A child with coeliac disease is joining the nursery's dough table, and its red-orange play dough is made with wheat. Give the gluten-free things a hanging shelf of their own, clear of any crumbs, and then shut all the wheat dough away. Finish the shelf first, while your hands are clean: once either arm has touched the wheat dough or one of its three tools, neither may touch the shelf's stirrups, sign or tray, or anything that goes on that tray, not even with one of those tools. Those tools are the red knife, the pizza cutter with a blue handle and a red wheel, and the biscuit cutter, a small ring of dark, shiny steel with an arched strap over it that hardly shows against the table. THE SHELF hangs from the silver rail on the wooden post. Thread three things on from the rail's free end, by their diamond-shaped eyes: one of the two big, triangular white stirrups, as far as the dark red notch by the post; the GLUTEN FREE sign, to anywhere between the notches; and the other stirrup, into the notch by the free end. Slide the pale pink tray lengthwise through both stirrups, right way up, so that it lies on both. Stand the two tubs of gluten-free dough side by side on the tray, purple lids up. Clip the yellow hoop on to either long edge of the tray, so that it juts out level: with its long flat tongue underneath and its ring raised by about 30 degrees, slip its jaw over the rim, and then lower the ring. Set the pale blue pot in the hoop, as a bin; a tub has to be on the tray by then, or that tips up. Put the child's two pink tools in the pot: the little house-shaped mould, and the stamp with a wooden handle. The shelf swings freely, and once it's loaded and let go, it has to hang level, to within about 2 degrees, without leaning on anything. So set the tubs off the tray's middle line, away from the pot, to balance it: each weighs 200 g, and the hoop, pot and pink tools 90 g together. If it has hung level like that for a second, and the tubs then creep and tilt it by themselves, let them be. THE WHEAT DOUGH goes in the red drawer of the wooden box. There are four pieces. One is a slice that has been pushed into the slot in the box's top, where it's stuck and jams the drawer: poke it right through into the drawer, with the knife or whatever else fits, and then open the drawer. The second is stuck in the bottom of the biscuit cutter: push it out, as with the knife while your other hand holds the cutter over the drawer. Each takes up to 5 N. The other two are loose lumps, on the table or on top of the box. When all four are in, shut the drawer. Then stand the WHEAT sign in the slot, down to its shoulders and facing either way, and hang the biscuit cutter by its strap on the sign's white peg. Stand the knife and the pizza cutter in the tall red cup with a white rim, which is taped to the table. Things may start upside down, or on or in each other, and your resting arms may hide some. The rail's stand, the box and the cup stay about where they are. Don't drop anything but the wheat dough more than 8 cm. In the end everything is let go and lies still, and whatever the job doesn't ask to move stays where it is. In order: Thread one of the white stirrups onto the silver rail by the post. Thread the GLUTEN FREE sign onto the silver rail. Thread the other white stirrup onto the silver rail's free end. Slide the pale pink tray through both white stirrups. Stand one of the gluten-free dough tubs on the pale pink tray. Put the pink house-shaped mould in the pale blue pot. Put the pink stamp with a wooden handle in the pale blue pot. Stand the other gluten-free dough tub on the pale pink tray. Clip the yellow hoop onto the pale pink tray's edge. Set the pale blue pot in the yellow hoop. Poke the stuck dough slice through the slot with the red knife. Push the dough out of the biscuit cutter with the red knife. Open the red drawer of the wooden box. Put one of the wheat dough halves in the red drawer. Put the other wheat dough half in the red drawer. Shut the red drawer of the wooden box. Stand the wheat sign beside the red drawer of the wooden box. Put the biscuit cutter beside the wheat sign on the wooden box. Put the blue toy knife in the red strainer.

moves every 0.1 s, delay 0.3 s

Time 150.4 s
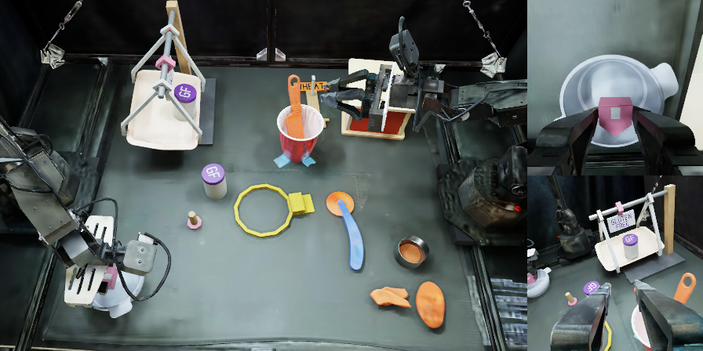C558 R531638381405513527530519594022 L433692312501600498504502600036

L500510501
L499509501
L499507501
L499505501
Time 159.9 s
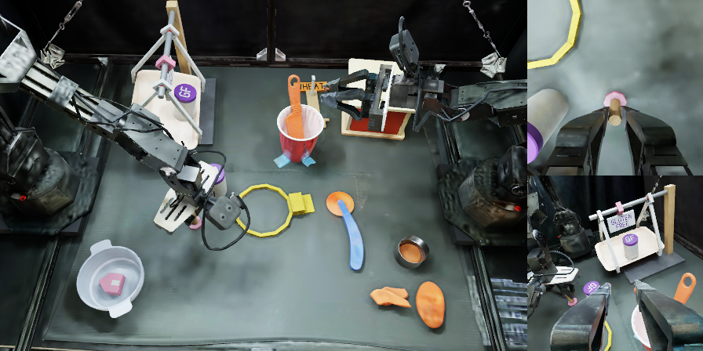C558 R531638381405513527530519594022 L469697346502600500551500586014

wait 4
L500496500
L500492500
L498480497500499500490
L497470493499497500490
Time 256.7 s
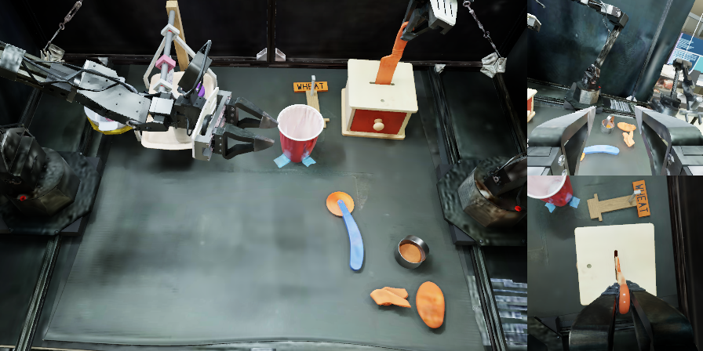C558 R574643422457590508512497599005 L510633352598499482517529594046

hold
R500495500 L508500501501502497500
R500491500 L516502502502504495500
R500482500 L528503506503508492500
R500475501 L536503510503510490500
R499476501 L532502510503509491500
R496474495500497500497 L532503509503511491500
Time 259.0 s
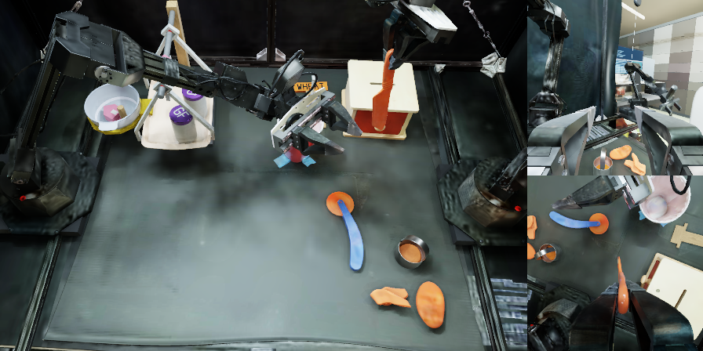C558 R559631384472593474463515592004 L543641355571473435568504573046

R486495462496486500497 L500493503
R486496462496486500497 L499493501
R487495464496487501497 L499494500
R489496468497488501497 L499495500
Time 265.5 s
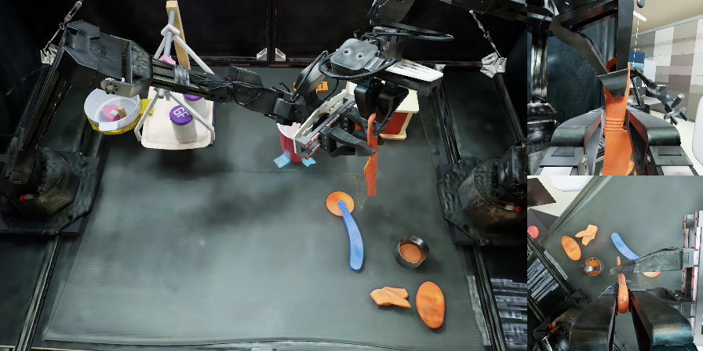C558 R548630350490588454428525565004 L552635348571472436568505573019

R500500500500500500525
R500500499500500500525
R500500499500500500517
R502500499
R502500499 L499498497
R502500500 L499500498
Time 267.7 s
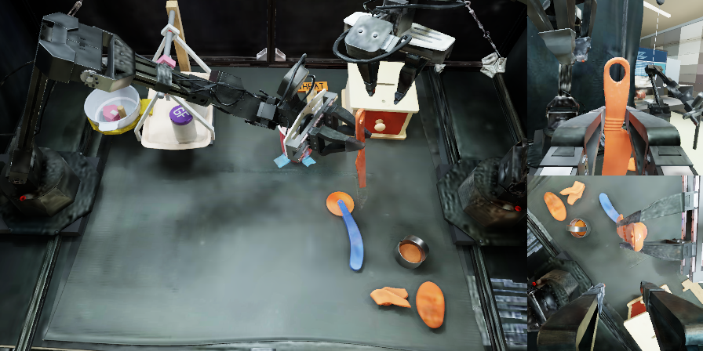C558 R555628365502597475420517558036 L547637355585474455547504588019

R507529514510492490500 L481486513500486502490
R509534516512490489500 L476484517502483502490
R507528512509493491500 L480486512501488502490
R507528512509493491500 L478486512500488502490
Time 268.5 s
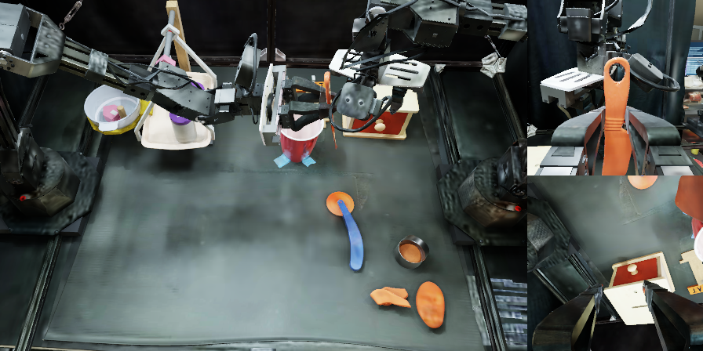C558 R559647376524597505413520544039 L533626367597478492508500600019

R508527513510491491500 L488498505500496502490
R509527514510491491500 L494501501
R511532517513489490500 L497504499
R513539520515486488500 L498504498
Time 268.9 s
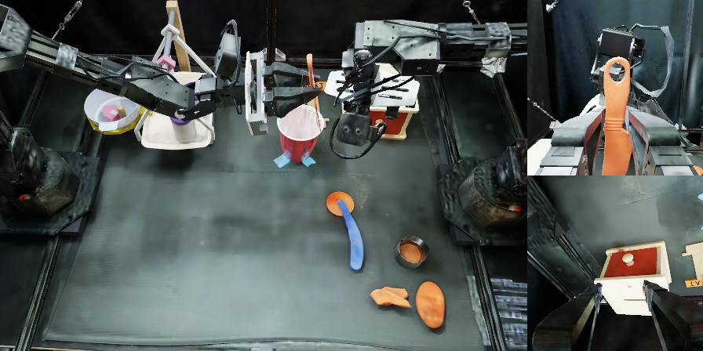C558 R561658381532592522410523537039 L527622370598479502498500600019

R513539520515485488500 L498503498
R514538521515485488500 L499503498
R514534520514486489500 L499502498
R511524515510489492500
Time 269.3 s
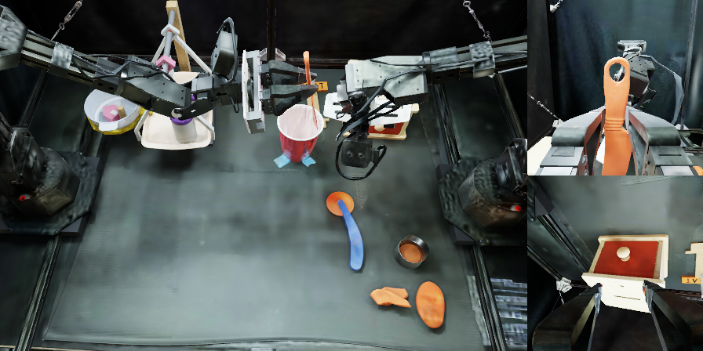C558 R564668386537585539408527527039 L527623370598480502498500600019

R511520513508491493500
R511519513507491493500
R511517512507492493500
R510514510506493493500
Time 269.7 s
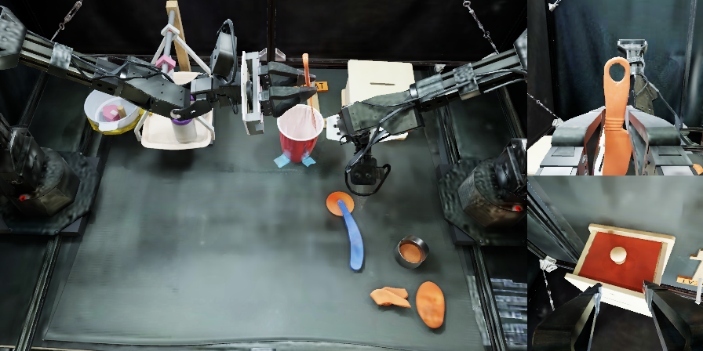C558 R566678392537575555407533518039 L527623370598480502498500600019

R509512509505494494500
R509510508504495495500
R509509507503495495500
R509509506503495495500
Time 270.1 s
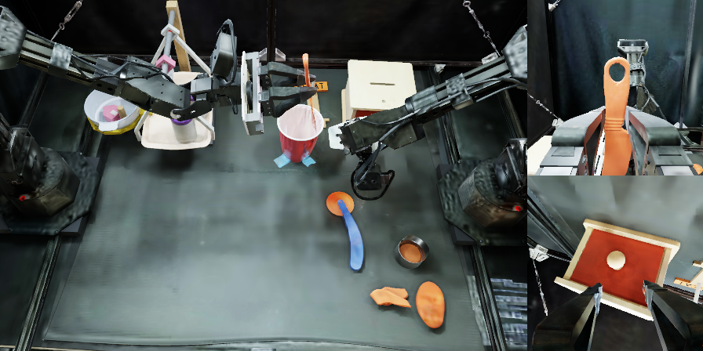C558 R568682395536570562408536513039 L527623370598480502498500600019

R509509506503496495500
R508507506503496495500
R507505505502497496500
R507503503501498497500
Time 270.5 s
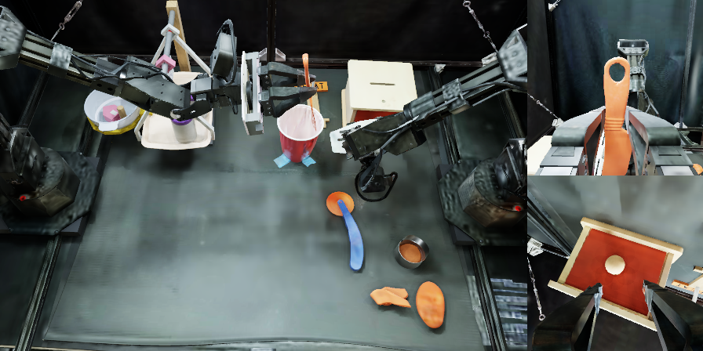C558 R569684397535568565408538510039 L527623370598480502498500600019

R507502502501499497500
R507502502501499497500
R507501502
R507502502501499497500
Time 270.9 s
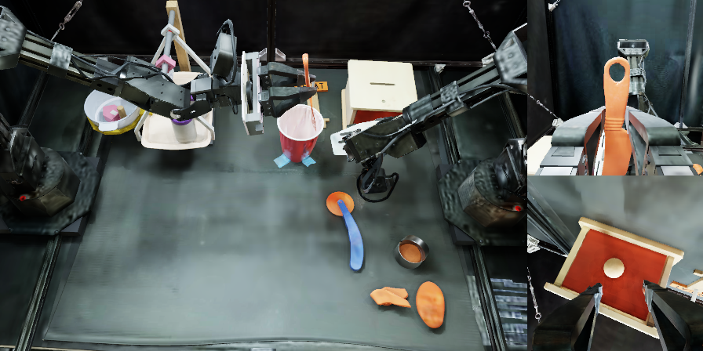C558 R569685397534567566408539508039 L527623370598480502498500600019

R504501502
R503500501
R502500501
hold
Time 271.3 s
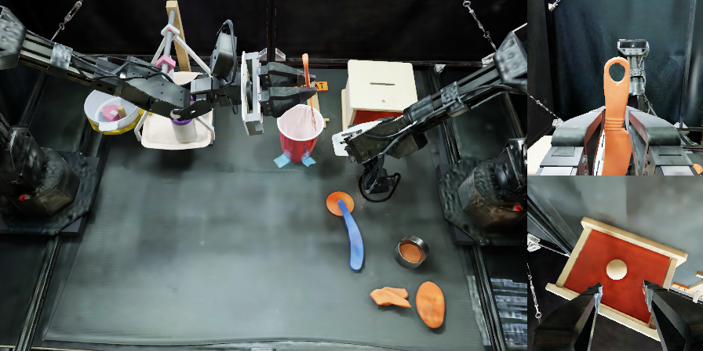C558 R570685398535566567409540508039 L527623370598480502498500600019

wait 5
R502503504
R504506508500499500500
R506509511
R507509511
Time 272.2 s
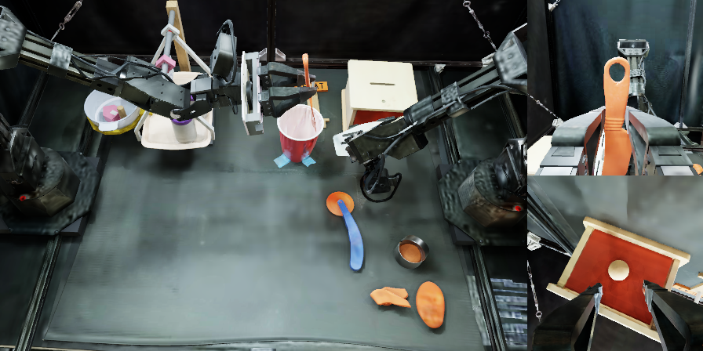C558 R571686398535565567409541507039 L527623370598480502498500600019

R506509510500499500500
R505507508
R504506507
R504505506
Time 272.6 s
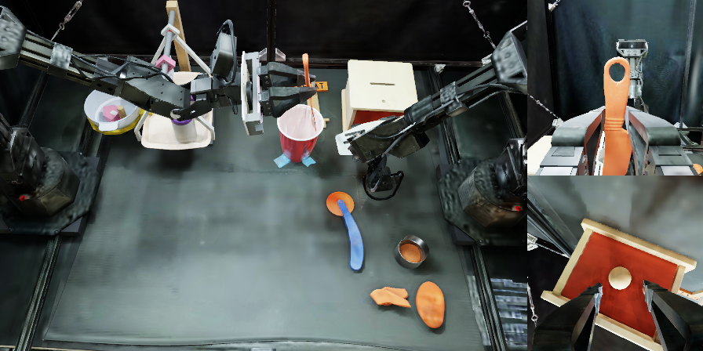C558 R573689401534565568409541506039 L527623370598480502498500600019

R504506506
R504506507
R503504505
R502503504
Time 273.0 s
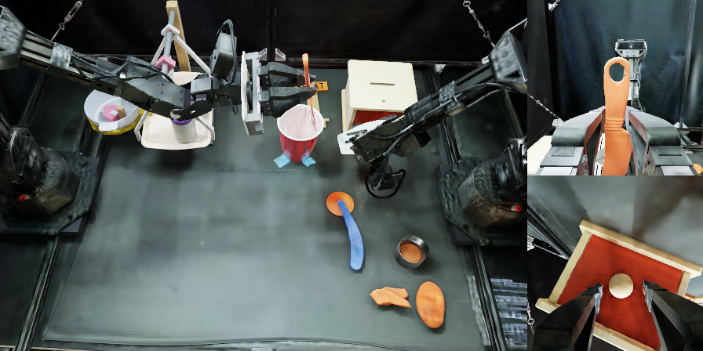C558 R574690403533565568409541505039 L527623370598480502498500600019

R501502502
R501501502
hold
hold
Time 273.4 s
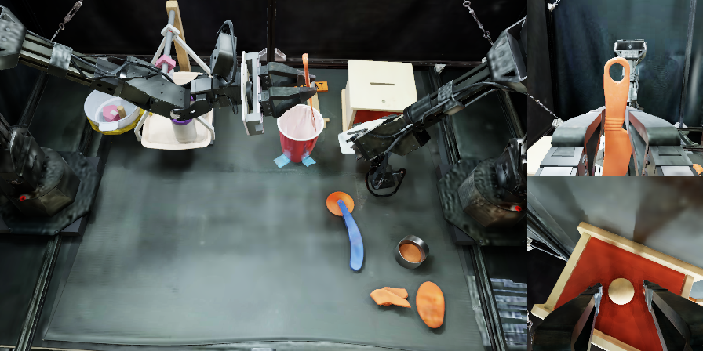C558 R574691404533565568409541505039 L527623370598480502498500600019

hold
hold
hold
R500500500500500500476
R500500500500500500476
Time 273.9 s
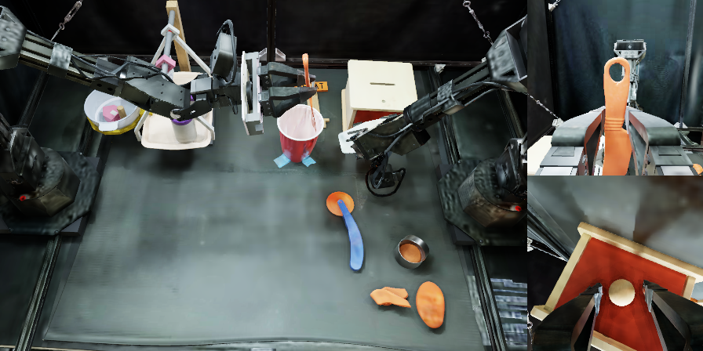C558 R574691404533565568409541505039 L527623370598480502498500600019

R500500500500500500487
R500500500500499500493
R500500500500500500493
R500500500500500500493
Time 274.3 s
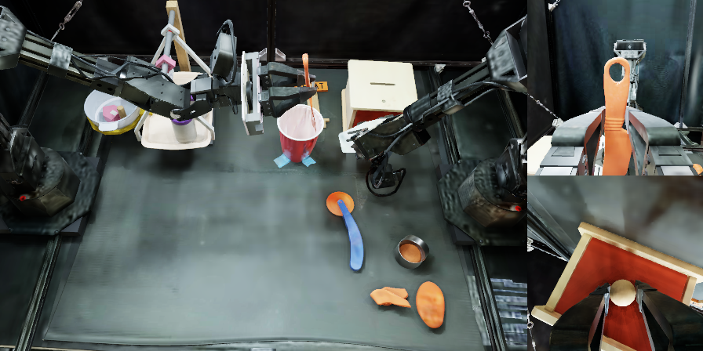C558 R575691405534565568409541506023 L527623370598480502498500600019

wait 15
R500500497
R499500495
R499500486
R498500477
R498501467
R498501462
R498500472
R499501475
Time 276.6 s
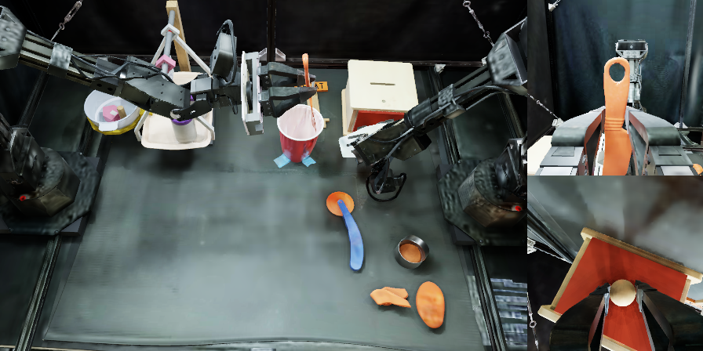C558 R574691399534565568409541506023 L527623370598480502498500600019

R498501476
R498500475
R498501480
R498500483
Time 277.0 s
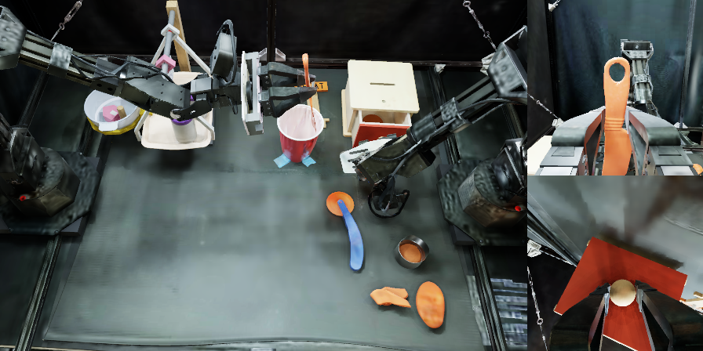C558 R574691390533564569409541505023 L527623370598480502498500600019

R498500485
R498500485
R499500487
R499500488
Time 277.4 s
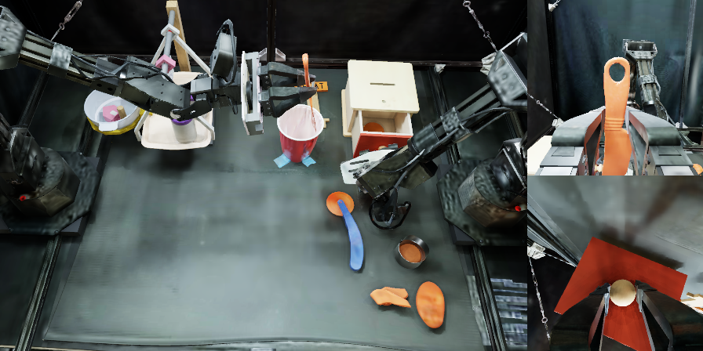C558 R574692385533564569409541505023 L527623370598480502498500600019

R499500488
R499500489
R498500490
R499500493
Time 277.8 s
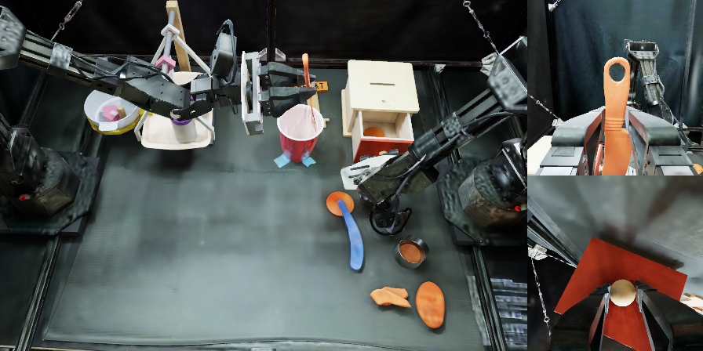C558 R573692381533564569409541505023 L527623370598480502498500600019

R499500495
R499500496
R499500496
R499500496
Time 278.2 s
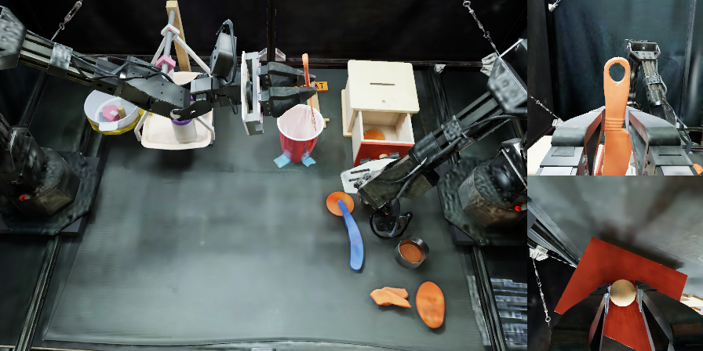C558 R573692380533564569409541505023 L527623370598480502498500600019

R499500497
R499500498
hold
hold
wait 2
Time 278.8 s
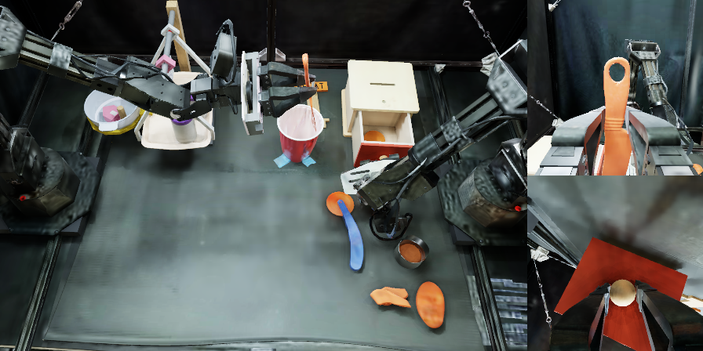C558 R573692379534565568409541506023 L527623370598480502498500600019

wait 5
R499499500500500500520
R500499500500500500520
R499500500500500500513
hold
hold
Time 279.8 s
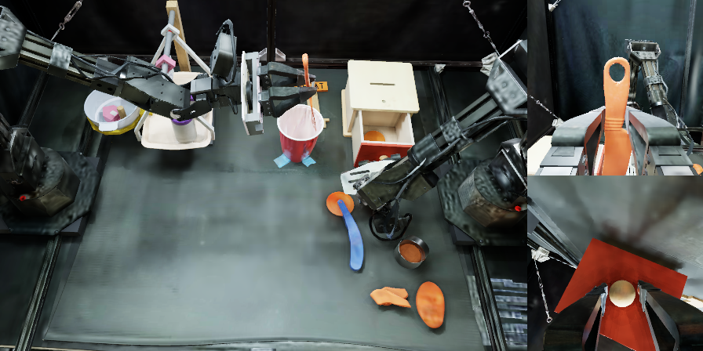C558 R573692379534565568409541506040 L527623370598480502498500600019

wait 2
R500499500
R500498499
R497494494
R495490490
R493487486498499500500
R493485484497500501500
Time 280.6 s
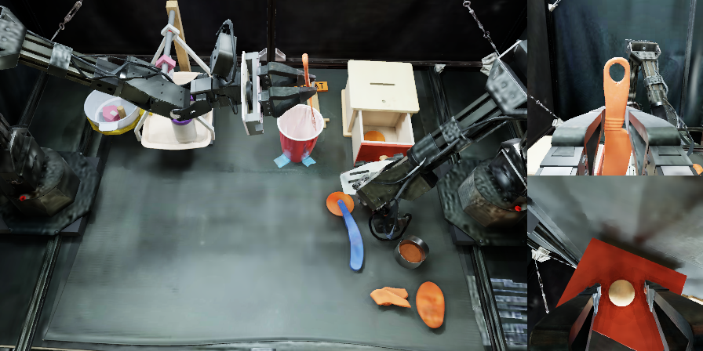C558 R573691379534565568409542506042 L527623370598480502498500600019

R494486486491502503507
R495489487486503504507
R498492489482504504508
R500495491480506505505
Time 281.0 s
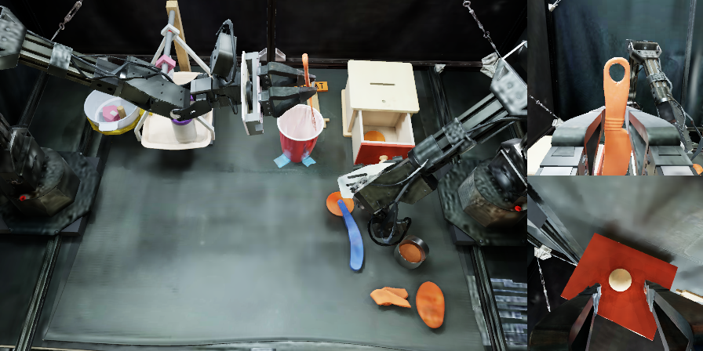C558 R571687373534567566409542504045 L527623370598480502498500600019

R501496490478506506506
R501498488478506506500
R503499486478506505506
R505500485478506505505
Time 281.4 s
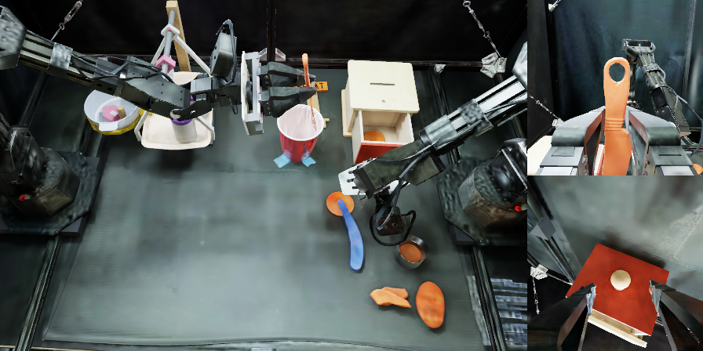C558 R571686369534582546408539498054 L527623370598480502498500600019

R507501485477506505505
R509502485478506504500
R510503483478507504500
R511504482478506504500
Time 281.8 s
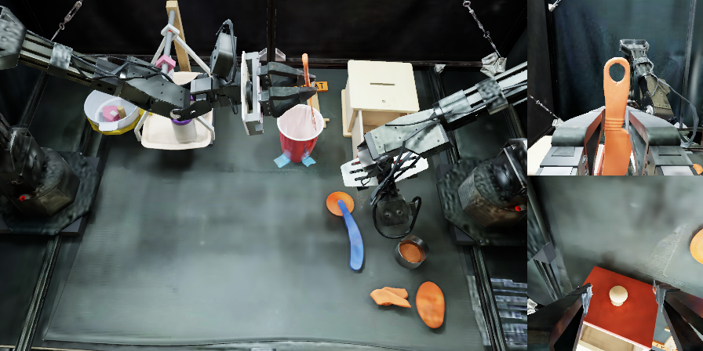C558 R571686363530593520406532493061 L527623370598480502498500600019

R510504482478507505500
R511505481478507504500
R511505480478507504500
R511505479478507504500
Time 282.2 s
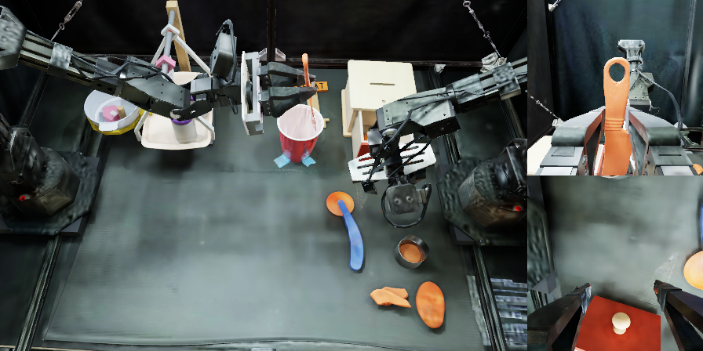C558 R574687357526596493404525490062 L527623370598480502498500600019

R510505479478508504500
R510506479477508504500
R510507479477508504500
R509507479478508504500
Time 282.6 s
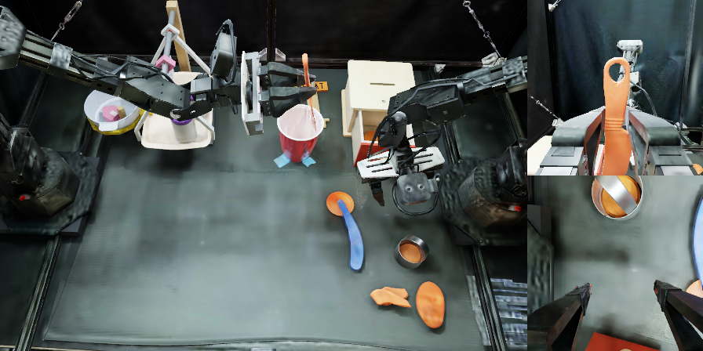C558 R577688350519592466402517490062 L527623370598480502498500600019

R507505485486507502500
R507505487487506501500
R506506486487505502500
R507506487487506501500
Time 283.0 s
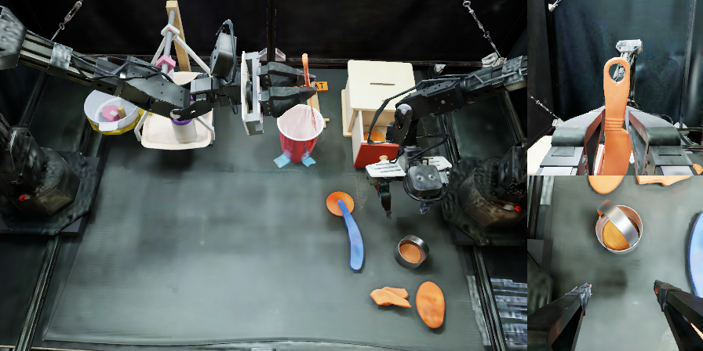C558 R579690343511582444401508493062 L527623370598480502498500600019

R505505490490506500500
R505504491491506500500
R505505491491505500500
R505505491491505500500
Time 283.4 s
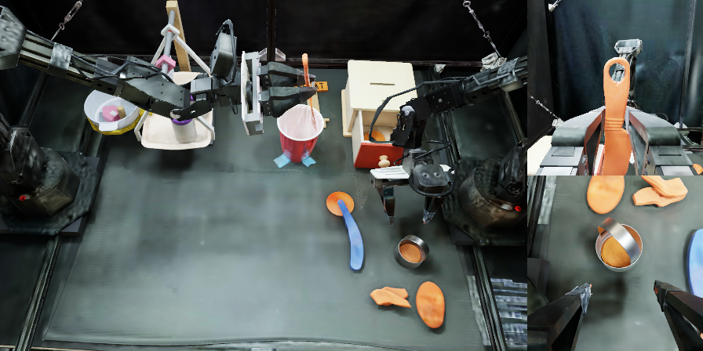C558 R580691339505573432400502495062 L527623370598480502498500600019

R505505491491505500500
R505504493493505500500
R504504495495505499500
R504503496497504498500
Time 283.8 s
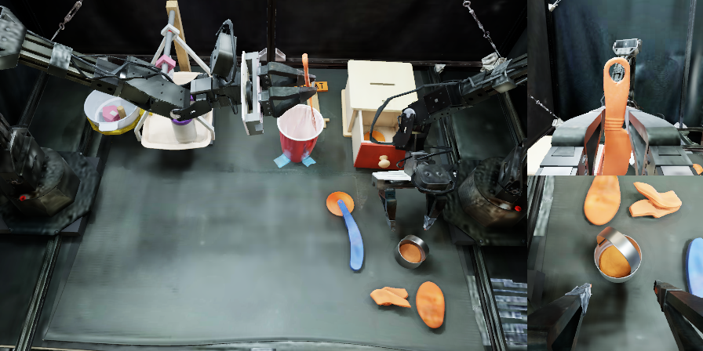C558 R580692337500567426400498498062 L527623370598480502498500600019

R504502497498503498500
R504501497498502498500
R504501498498502498500
R505501498498502498500
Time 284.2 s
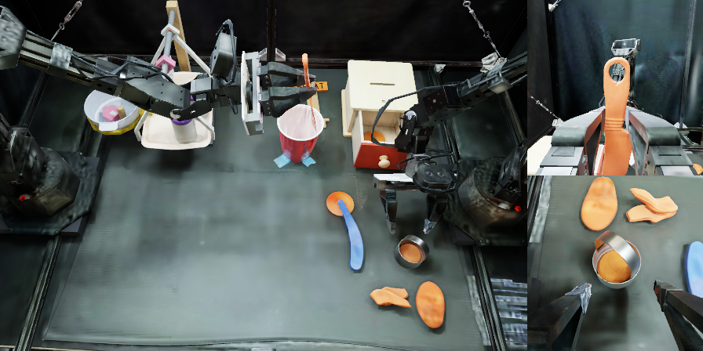C558 R580692336498565424400497500062 L527623370598480502498500600019

R503501498
R502500498
hold
hold
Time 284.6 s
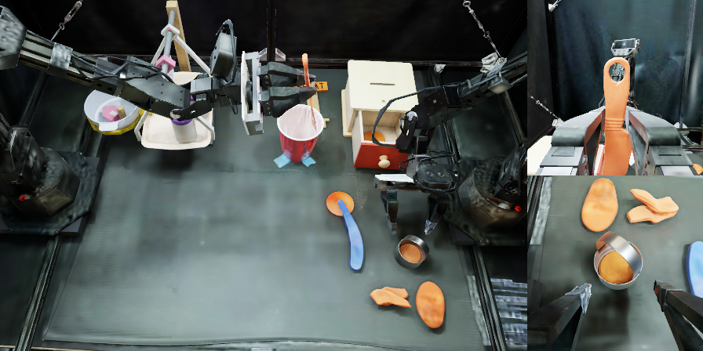C558 R580692336498564424400498502062 L527623370598480502498500600019

hold
R500503498
R500505496
R500509490
R501513485
R501510488
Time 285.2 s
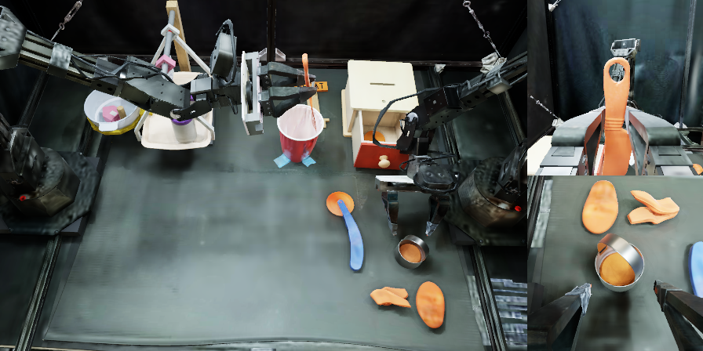C558 R580693335497564423400499503062 L527623370598480502498500600019

R501509489
R501509490
R501509490
R501506492
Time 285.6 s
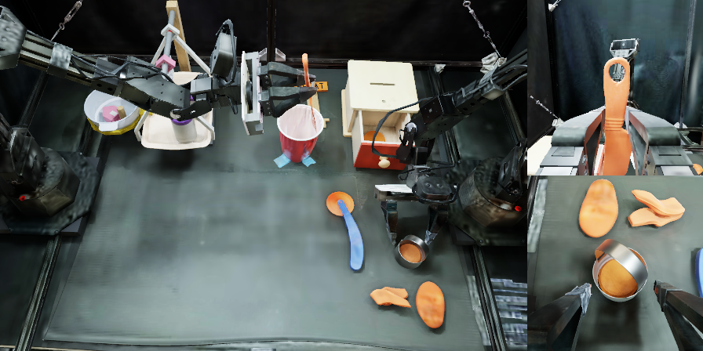C558 R580697331497564423400499503062 L527623370598480502498500600019

R501506493
R501506493
R502506492
R502505493
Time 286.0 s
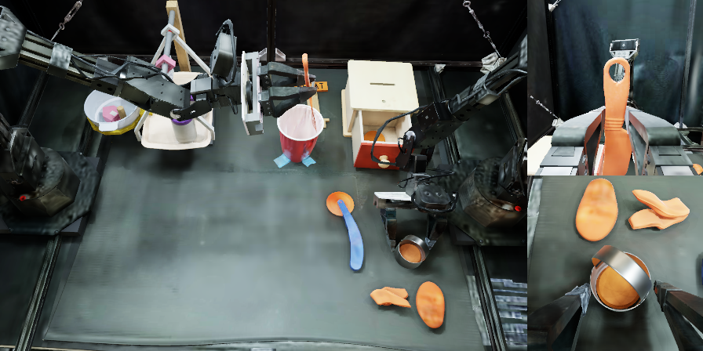C558 R580699329497564423400499503062 L527623370598480502498500600019

R502504494
R502504495
R502503496
R502501497
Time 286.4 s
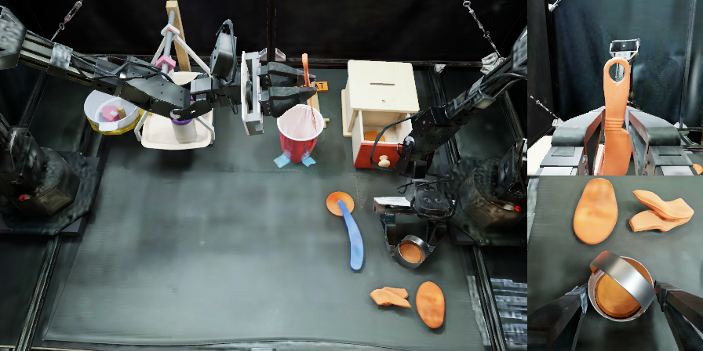C558 R580701327497564423400499503062 L527623370598480502498500600019

R502501498
R502500499
R502500498
R502500498
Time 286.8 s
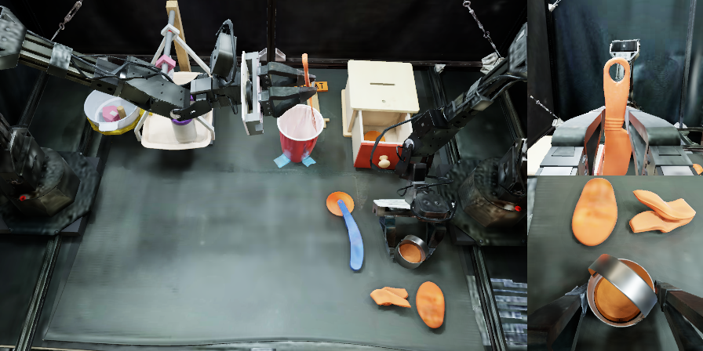C558 R580701326497564423400499504062 L527623370598480502498500600019

R502500499
hold
hold
hold
hold
